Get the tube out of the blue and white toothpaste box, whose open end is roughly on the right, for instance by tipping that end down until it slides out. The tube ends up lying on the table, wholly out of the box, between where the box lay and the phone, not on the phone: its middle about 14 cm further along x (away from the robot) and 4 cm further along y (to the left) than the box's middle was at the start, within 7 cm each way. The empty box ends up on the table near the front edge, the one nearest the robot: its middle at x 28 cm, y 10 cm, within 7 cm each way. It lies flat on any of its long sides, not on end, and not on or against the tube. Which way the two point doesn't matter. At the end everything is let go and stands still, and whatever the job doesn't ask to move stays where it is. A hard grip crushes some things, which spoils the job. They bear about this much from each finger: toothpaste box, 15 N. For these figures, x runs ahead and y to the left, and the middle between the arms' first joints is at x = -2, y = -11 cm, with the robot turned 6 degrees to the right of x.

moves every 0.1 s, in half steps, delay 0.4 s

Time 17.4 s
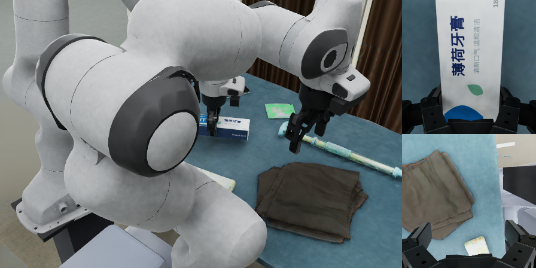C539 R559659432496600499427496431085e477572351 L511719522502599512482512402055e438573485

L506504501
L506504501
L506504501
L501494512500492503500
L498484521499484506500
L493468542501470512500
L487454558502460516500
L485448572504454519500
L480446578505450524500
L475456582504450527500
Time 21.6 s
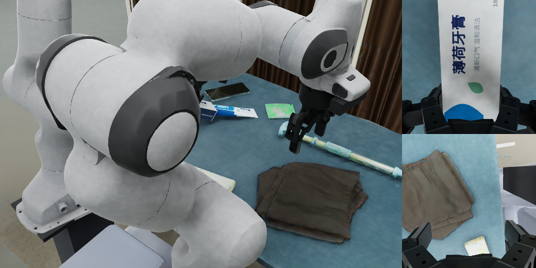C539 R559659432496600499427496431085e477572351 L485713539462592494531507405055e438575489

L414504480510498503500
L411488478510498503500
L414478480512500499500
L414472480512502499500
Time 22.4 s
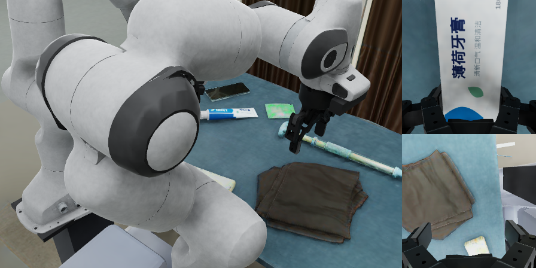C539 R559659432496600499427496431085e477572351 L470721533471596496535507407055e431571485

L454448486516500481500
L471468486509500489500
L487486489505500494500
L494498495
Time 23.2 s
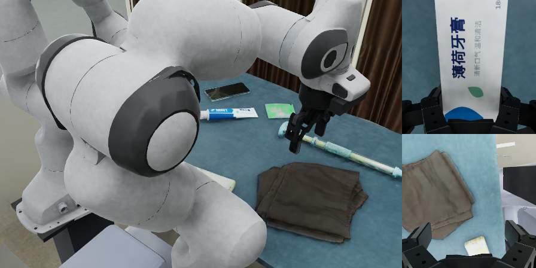C539 R559659432496600499427496431085e477572351 L458711530483598506535511407055e416565466

hold
L500496500
L501496502
L501496502
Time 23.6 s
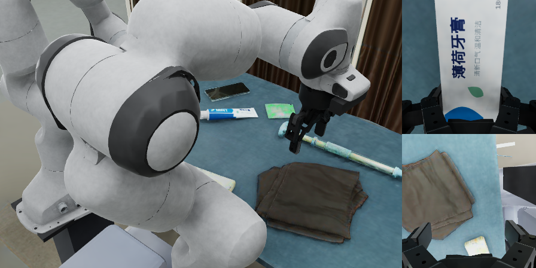C539 R559659432496600499427496431085e477572351 L458711530484599506536511407055e415565466

hold
hold
hold
hold
hold
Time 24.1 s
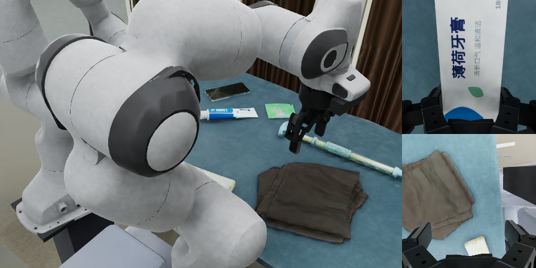C539 R559659432496600499427496431085e477572351 L458711530484599506536511407055e415565466

hold
L500516486499506496500
L504534470497512490500
L505552462497514490500
L505560462497512492500
L507562468497508495500
L509558479498506497500
L511554485
L510542493
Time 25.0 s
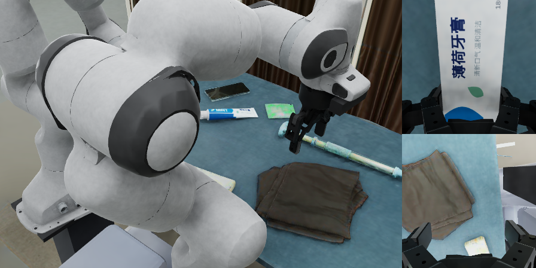C539 R559659432496600499427496431085e477572351 L458714526488599507532510406055e415565466

L508538497
L507534503
L508534504
L508536504
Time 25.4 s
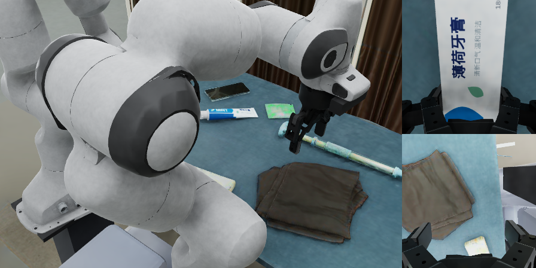C539 R559659432496600499427496431085e477572351 L458720522490599507527510404055e418566470

L509538506
L511536505
L511530509496496498500
L513526511496496498500
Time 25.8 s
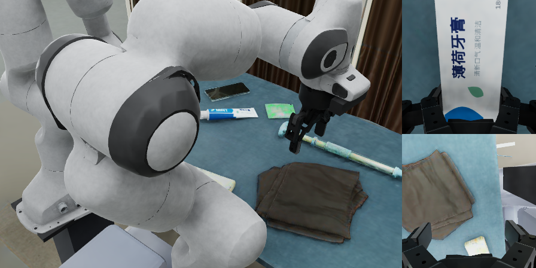C539 R559659432496600499427496431085e477572351 L458723521490599507527510404055e420566474

L512520513
L510518515
L510518515
L509518513
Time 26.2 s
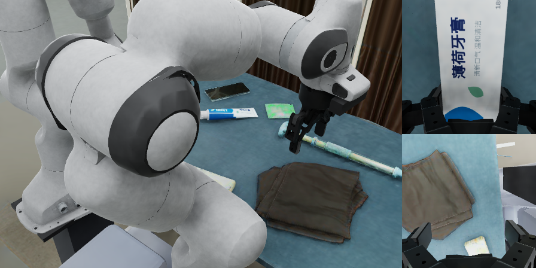C539 R559659432496600499427496431085e477572351 L458725520490599507527509404055e422567477

L508518511
L505516504
L506512498
L504506495
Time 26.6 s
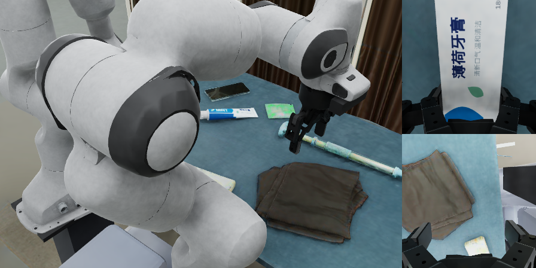C539 R559659432496600499427496431085e477572351 L458725521491599507527509404055e422567478

L504500495
L502498496
L502498496
L500498497
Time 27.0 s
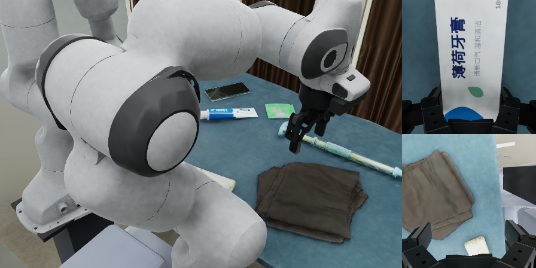C539 R559659432496600499427496431085e477572351 L459728522491599505528508404055e424568482

hold
hold
L497498500
L497498500
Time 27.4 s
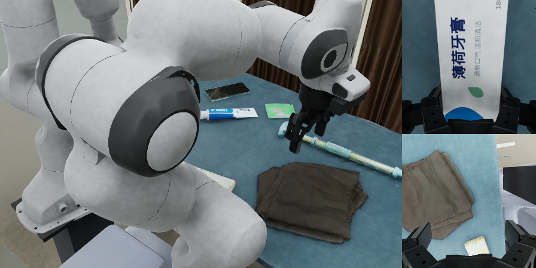C539 R559659432496600499427496431085e477572351 L459728522491599506528508404055e425568482

L497498500
L497498500
L497498500
L497498500500500500517
L497498500500500500517
L497498500500500500517
L497498500500500500505
L497498500
L497498500
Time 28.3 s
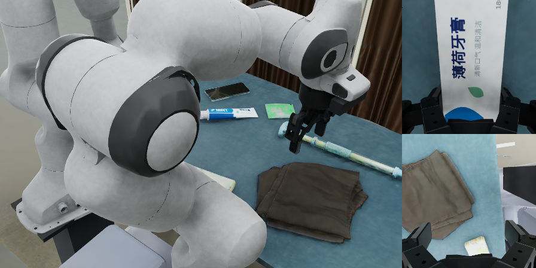C539 R559659432496600499427496431085e477572351 L459728522491599506528508404061e425568482

L497498500
L497498500
L497498500
L497498500
L497498500
L497478500500500500513
L497458500500500500513
L502418503501500502513
L509382506
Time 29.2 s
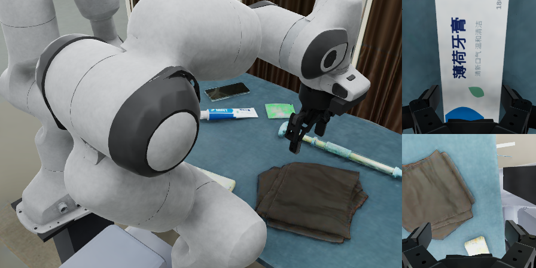C539 R559659432496600499427496431085e477572351 L459728522491599506528508404072e425568482

L519356509
L526344509505504497500
L523382505504504495500
L518426502501502494500
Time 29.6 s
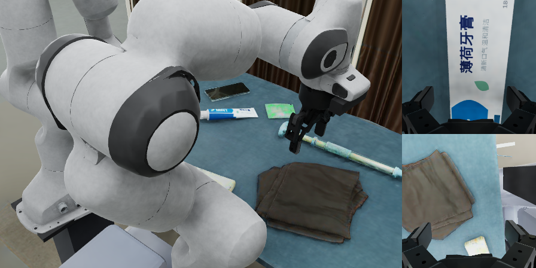C539 R559659432496600499427496431085e477572351 L458724523490599504530507405085e421567476

L512468496
L510496493495502496500
L510506490493502497500
L510506490493502497500
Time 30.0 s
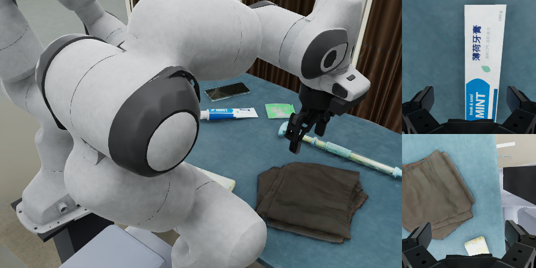C539 R559659432496600499427496431085e477572351 L460705525489599507529510405085e409565457

L510506493
L508504497
L504504499
L504502502
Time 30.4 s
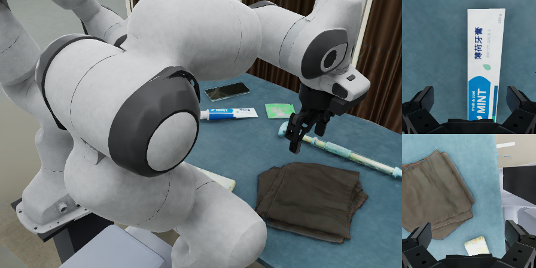C539 R559659432496600499427496431085e477572351 L461702525490599507529510405085e406565453

L503500505
L505498507
L505496507
L503498505
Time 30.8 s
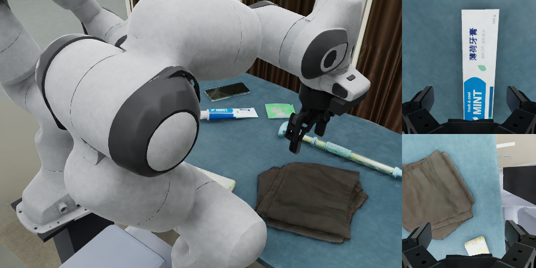C539 R559659432496600499427496431085e477572351 L461703524491599505528508404085e406565454

hold
hold
hold
hold
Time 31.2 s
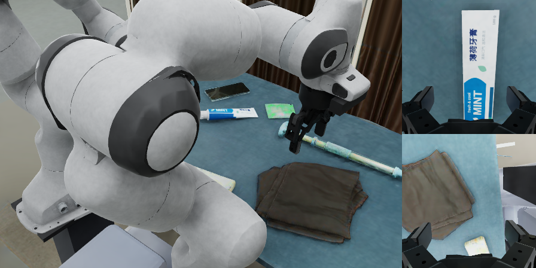C539 R559659432496600499427496431085e477572351 L461703524491599505528508404085e406565454

hold
hold
hold
hold
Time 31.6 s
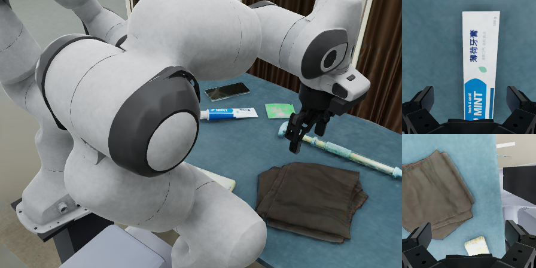C539 R559659432496600499427496431085e477572351 L462702525491599505528508404085e407565455

hold
hold
hold
hold
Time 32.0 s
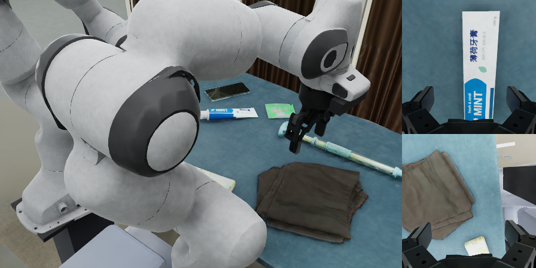C539 R559659432496600499427496431085e477572351 L462703525491599505528508404085e407565455

hold
hold
hold
hold
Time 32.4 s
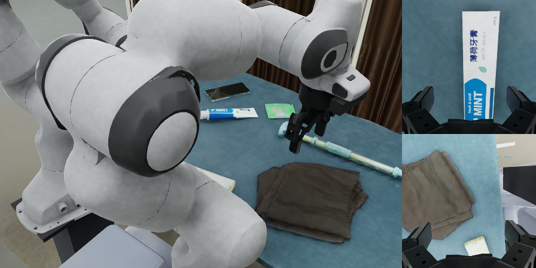C539 R559659432496600499427496431085e477572351 L462703525491599505528508404085e407565455

done
